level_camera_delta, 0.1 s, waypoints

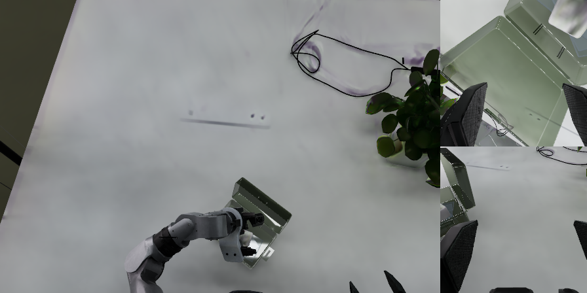R 347 878 75, -27 26 93, 96 6 27, 82. L 84 915 221, 52 81 28, -85 51 11, 66. Camera 1057, 1 91 42, 100 -2 0

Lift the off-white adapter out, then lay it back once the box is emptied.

R500500500 L496512492499508517499
